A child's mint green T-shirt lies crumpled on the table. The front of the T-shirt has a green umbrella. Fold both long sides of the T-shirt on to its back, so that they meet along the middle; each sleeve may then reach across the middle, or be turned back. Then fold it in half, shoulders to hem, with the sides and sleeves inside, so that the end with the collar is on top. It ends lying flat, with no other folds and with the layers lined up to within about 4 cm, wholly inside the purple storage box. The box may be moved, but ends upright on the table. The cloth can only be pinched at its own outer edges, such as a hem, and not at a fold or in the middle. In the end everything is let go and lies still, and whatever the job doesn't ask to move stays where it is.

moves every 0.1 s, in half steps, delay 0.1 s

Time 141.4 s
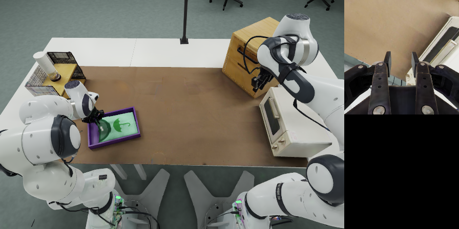C556 R604672399500600500587500549034e612617280 L384746399500600500589500545012e408615303

L504498496
L504498496
L504498498
hold
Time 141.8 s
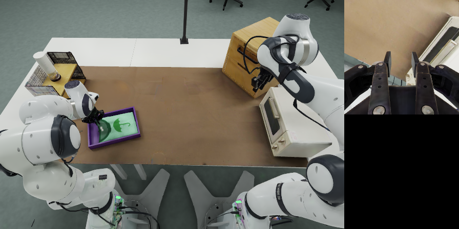C556 R604672399500600500587500549034e612617280 L384746399500600500589500545012e408615303

hold
hold
hold
L502498500502500500518
L502498500502500500518
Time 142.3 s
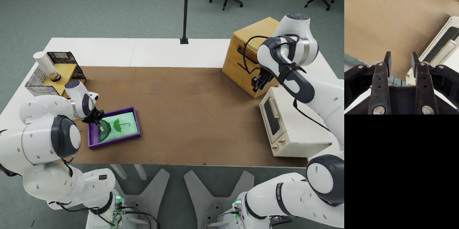C556 R604672399500600500587500549034e612617280 L384746399500600499589500545012e408615303

L502498500502500500518
L502498500500500500511
hold
hold
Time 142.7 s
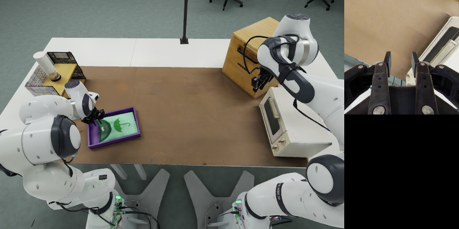C556 R604672399500600500587500549034e612617280 L384746399500600499589500545030e408615303

hold
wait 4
L500458498
L500414498
L500372500
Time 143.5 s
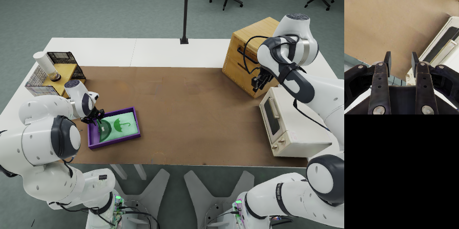C556 R604672399500600500587500549034e612617280 L384744399500600499589500545030e409615301

L498350502
L498346500
L498350498
L496356500
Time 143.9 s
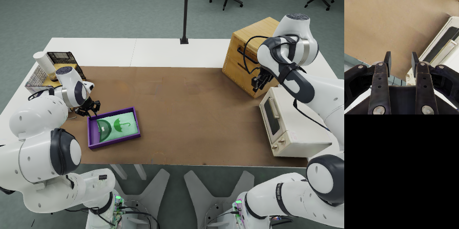C556 R604672399500600500587500549034e612617280 L385722399500600499590501545030e412615290

L494360502
L492406504
L490452507
L490490507
